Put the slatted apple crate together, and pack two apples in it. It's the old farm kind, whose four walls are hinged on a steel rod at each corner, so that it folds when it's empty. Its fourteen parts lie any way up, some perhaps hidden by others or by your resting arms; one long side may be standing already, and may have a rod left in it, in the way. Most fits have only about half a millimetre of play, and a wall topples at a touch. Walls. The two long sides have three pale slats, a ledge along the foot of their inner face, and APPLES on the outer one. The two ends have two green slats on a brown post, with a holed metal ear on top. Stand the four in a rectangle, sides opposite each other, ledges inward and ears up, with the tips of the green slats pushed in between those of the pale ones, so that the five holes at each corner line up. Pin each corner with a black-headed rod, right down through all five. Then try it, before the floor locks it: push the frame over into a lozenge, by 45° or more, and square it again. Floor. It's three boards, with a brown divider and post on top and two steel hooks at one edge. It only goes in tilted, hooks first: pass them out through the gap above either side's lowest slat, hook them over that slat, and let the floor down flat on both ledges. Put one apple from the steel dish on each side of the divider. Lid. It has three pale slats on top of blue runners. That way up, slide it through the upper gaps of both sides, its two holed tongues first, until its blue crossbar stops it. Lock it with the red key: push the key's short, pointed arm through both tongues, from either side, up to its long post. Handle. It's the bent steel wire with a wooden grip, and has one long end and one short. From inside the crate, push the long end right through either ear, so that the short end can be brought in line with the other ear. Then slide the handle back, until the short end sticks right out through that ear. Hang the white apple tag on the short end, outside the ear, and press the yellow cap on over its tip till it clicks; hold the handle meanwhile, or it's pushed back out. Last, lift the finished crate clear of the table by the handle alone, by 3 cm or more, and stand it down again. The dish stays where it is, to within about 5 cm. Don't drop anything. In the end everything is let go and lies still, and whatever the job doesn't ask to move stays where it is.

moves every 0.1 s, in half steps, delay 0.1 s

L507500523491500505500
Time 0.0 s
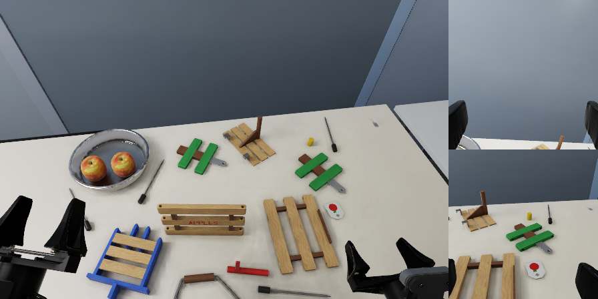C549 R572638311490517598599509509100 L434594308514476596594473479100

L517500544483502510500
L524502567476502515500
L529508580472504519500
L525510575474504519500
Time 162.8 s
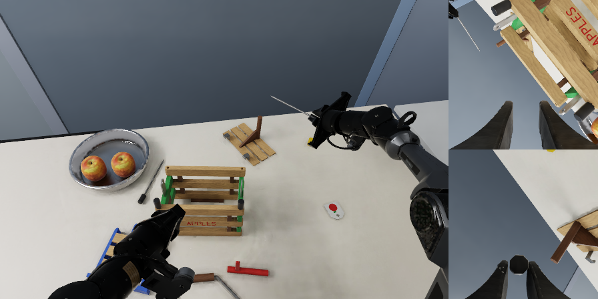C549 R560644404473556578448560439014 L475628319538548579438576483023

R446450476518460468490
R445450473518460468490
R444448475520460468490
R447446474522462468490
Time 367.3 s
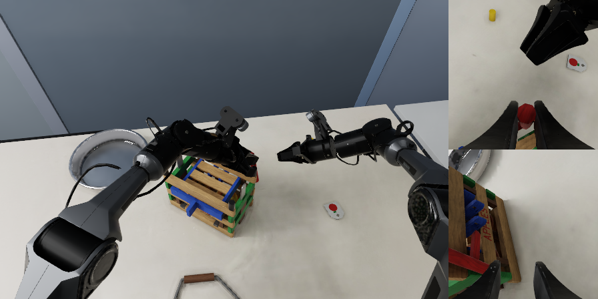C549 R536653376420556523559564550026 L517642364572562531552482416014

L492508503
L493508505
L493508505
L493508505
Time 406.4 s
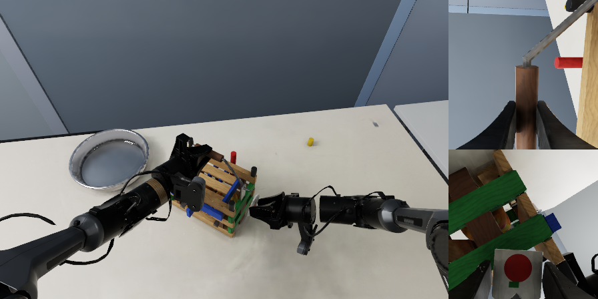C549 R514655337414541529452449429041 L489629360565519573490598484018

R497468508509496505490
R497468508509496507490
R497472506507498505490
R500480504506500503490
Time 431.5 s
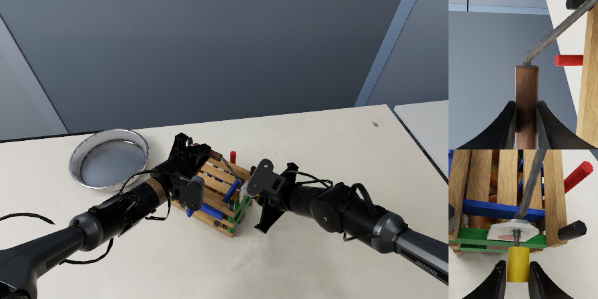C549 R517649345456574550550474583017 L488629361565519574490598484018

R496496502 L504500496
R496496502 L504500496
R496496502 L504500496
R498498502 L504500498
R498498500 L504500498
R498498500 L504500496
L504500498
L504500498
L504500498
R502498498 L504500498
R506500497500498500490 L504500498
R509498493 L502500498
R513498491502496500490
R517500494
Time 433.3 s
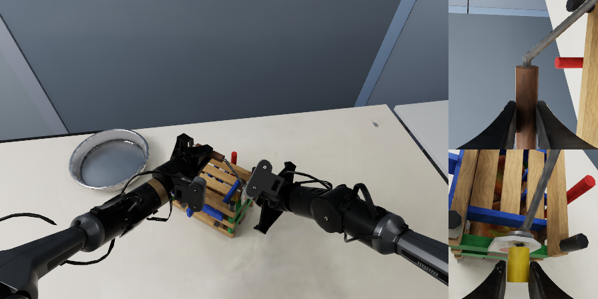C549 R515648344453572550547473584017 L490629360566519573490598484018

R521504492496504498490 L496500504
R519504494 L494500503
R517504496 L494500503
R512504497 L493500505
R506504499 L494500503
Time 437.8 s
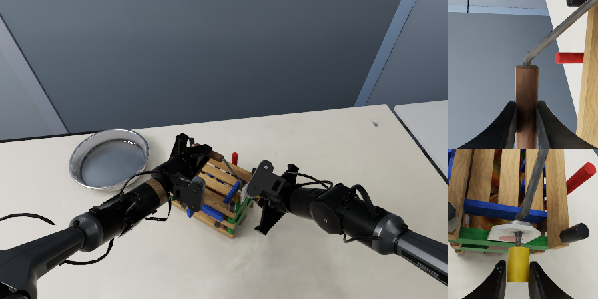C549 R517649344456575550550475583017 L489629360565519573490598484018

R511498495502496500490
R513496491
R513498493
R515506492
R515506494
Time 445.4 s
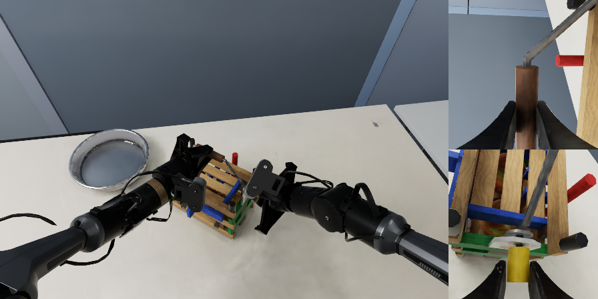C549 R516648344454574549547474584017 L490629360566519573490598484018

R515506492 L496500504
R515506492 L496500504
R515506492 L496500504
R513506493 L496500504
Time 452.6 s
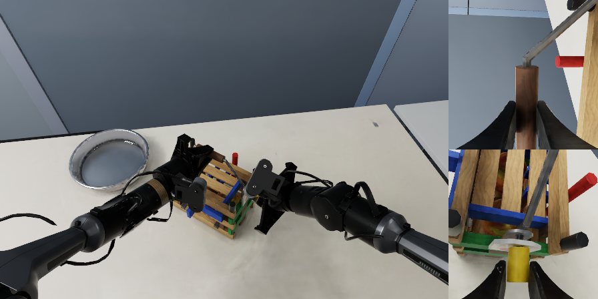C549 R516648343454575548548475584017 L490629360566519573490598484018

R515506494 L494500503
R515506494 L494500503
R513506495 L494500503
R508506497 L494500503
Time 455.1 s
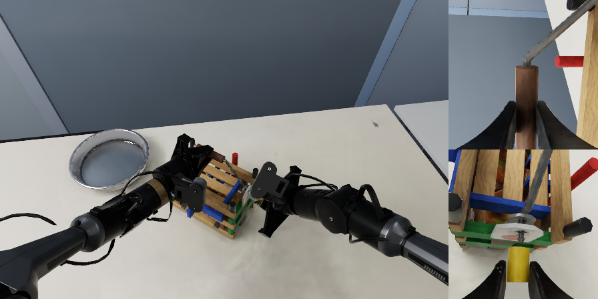C549 R518649341455576547549477584017 L490629360566519573490598484018

R497488506
R495488507
R493488507
R491488509
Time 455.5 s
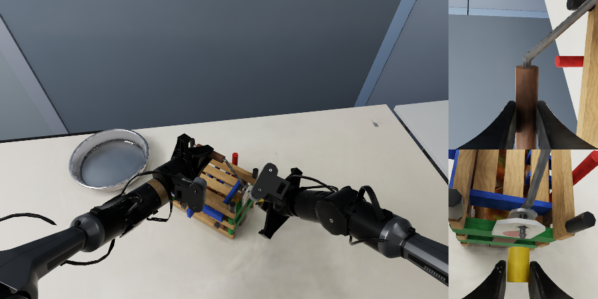C549 R519650341455576547551478583017 L490629360566519573490598484018

R491486511
R491486511
R491488511
R491492509
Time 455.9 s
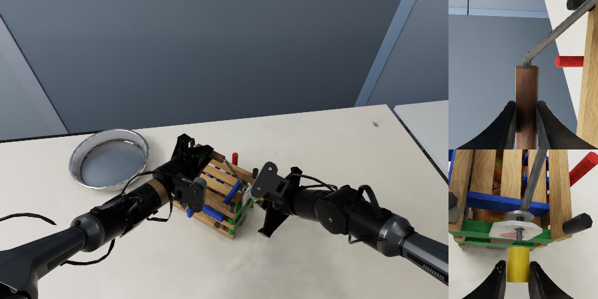C549 R519650342456576548551478583017 L490629360566519573490598484018

R489492505
R488488503
R487484505
R491482509
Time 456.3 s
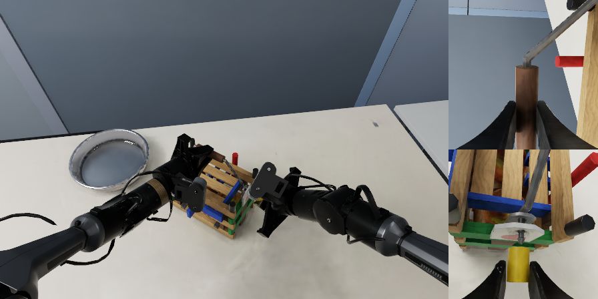C549 R518650342456576547551478583017 L490629360566519573490598484018

R491484511
R489490511
R489492509
R491492507
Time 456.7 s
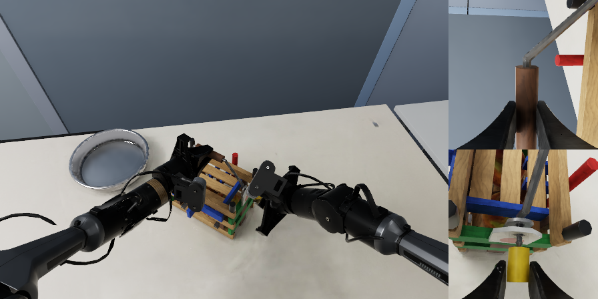C549 R517650343456576548551478583017 L489629360566519573490598484018

R491490505
R491488505 L502500496
R491488505
R491488505
R492490503
R494492503
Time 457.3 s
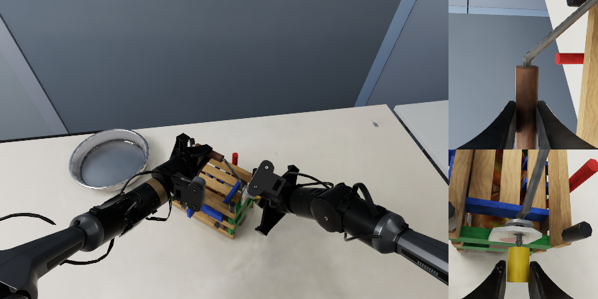C549 R517649343456576548551477583017 L489629360565519573490598484018

R496492504
R496494502
R498496502
R498496502
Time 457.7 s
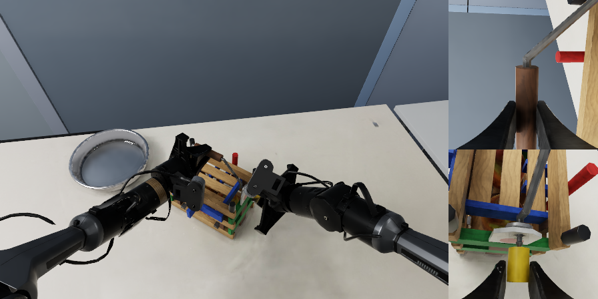C549 R517649343456576548550477583017 L489629360565519573490598484017

R498496502 L502500498
L502500498
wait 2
R500496500
R500496500
R500496500
R500494500
R500494500
R500494500
R500492500
R500494500
R502496500
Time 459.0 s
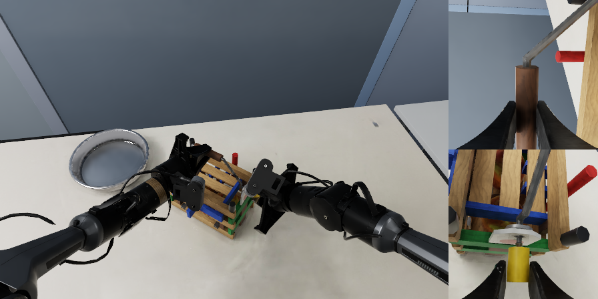C549 R516648344455575548550476583017 L489629360565519573490598484018

R506502499
R506502499
R506502499
R506502499
R504502498
R504502498
R502502498
R502502498
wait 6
R498502502 L502500498
R493502505
R489500507 L504500496
R487500509 L506500497
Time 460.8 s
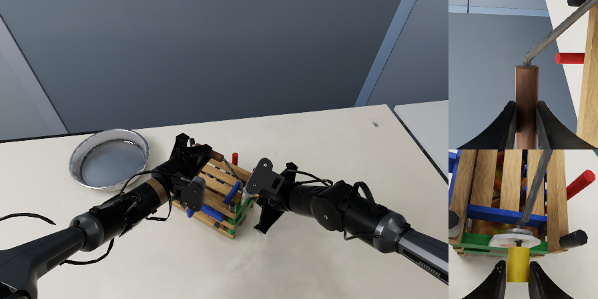C549 R516648343455575548550477583017 L489629360566519573490598484017

R484498512 L506502497
R480498514 L507500495
R484498512 L506500497
R489498509 L504500496
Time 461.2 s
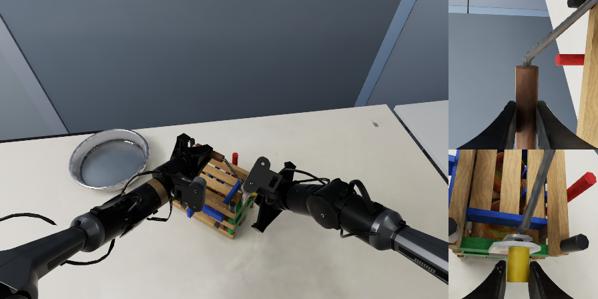C549 R515648344455576548550477583017 L490629360566519573490598484018

R491498507
R491498507 L502500498
R491498507 L502500498
R491498507
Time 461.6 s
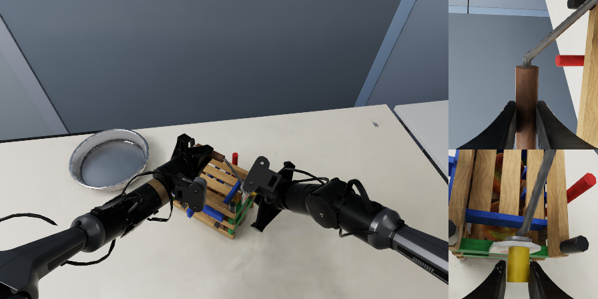C549 R515648344456576548551477583017 L490629360565519573490598484017

R491496507
R491496505 L502500496
R494496503 L504500496
R494496503 L504502496
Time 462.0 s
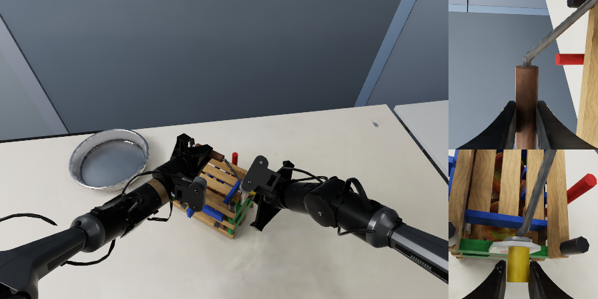C549 R515648345456576548550477583017 L489629360565519574490598484017

R494496503 L504500496
R494498503 L504500496
R496498504 L504500496
R496498502 L504500496
R496498502 L504500496
R496498502 L504500496
R496498502 L504500496
R496498502 L504500498
R496498502 L504500498
R498498502 L504500498
R498498502 L504500498
L502500498
R500500500 L500500500
R502500500
R502502498
hold
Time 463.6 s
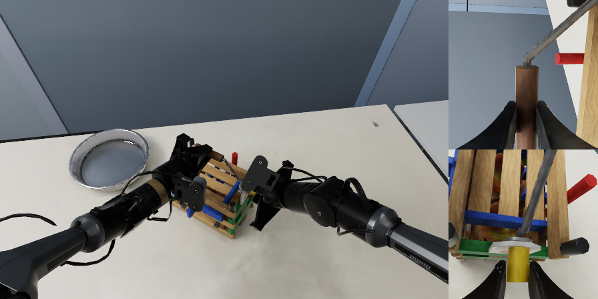C549 R514648345456576548550477583017 L489629360565519574490598484017

hold
hold
hold
hold
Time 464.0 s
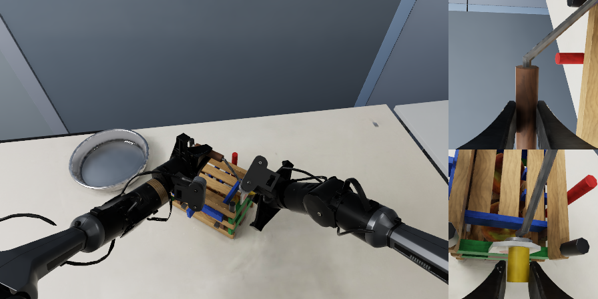C549 R514648345456576548550476583017 L489629360565519574490598484017

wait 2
R504500498
R504500498
R504502498
R504502498
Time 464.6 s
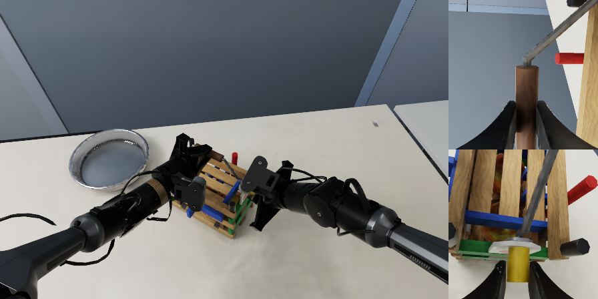C549 R514648345456576548549476584017 L489629360565519574490598484017

R504500498
R504500498
R504500498500502502518
R504502498500502502518
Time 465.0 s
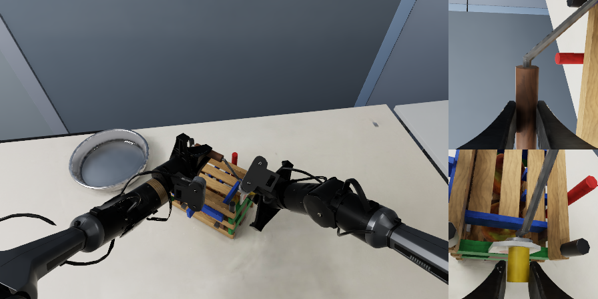C549 R514648345455575548549476583021 L489629360565519574490598484017

R504502498500502502512
R507508491 L493500505
R507508491 L493500505
R507508493 L493500505
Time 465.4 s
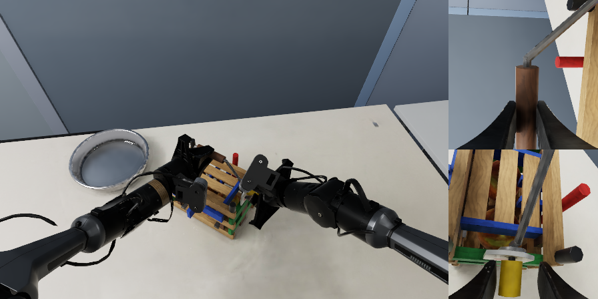C549 R514647346454574550550475583033 L490629359566519573490598484017

R510500487 L493500505
R514490484497498494500 L493500505
R521484478497498494500 L493500505
R523482474495498493500 L493500505
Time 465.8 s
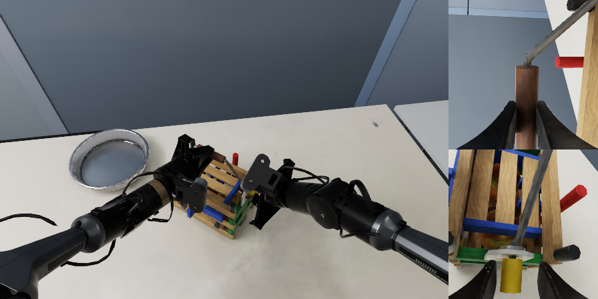C549 R514645345454573550551476582033 L490629359566519573490598484017

R518488480497498494500 L494500503
R514498487497498494500 L494500503
R511504493496498496500 L496500504
R509506495496498496500 L496500504
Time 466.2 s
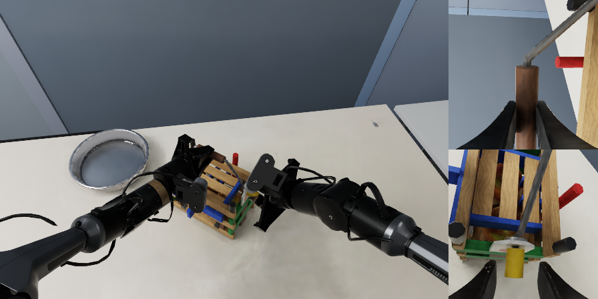C549 R515642342454573550551476583033 L490629359566519573490598484017

R509508495496500496500 L496500504
R511508495496500496500 L496500504
R510506497 L496500504
R508504499 L496500504
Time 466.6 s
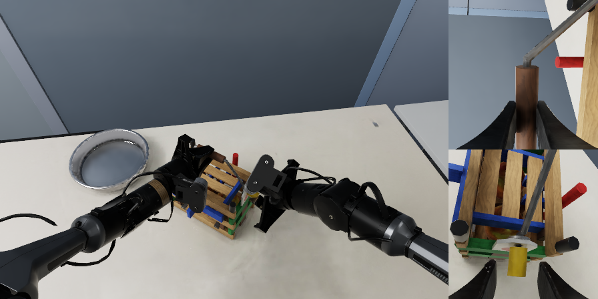C549 R516643342454574549550476583033 L490629359566519573490598484017

R504504500 L496500504
L496500504
L498500502
hold
R506484499506502503500
R513470495509502505500
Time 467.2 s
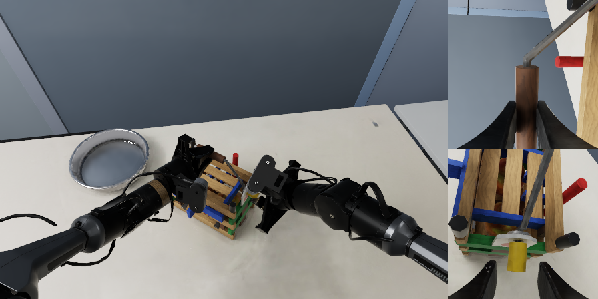C549 R516643342455575548550476583033 L490629359566519573490598484017

R521448492517504510500
R525432491522504515500
R517450496519504512500
R506472499511502507500
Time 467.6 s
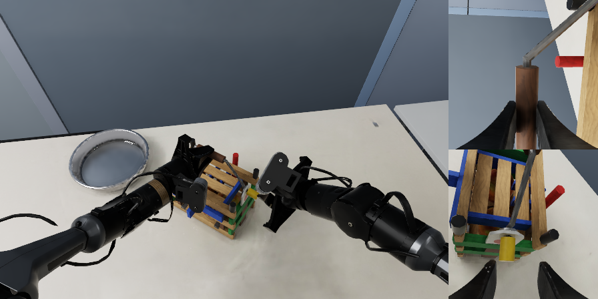C549 R520633340452567557553470580033 L490629359566519573490598484017

R500492502
hold
hold
L498496500502500498490
L496492498504500496490
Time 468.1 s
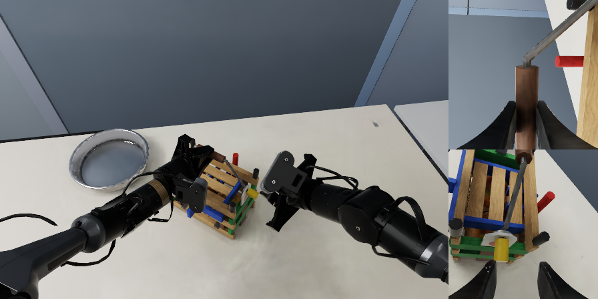C549 R521632340451566558553470579033 L490629359566519573490598484017

L498484496
L500478496
L502466496
L500456496
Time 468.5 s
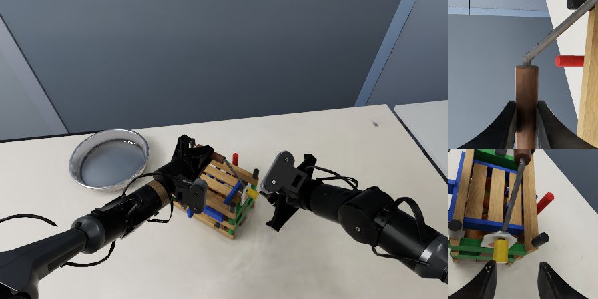C549 R520632340451565558553470579033 L490629359566518573490598485017

L500444496
L502430498
L502418498507502495490
L502406498509502493490
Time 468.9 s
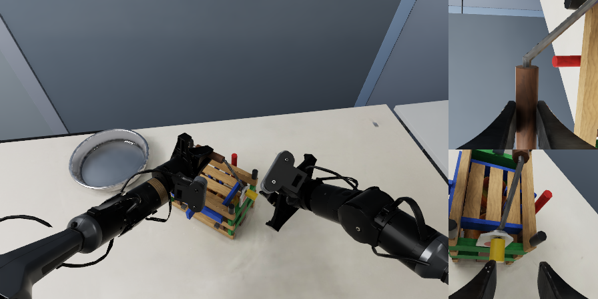C549 R520632340451565558553470579033 L490628359565523573488597480018

L504394498511502491490
L504382498515502490490
L506384499518504488490
L510386497522504486490
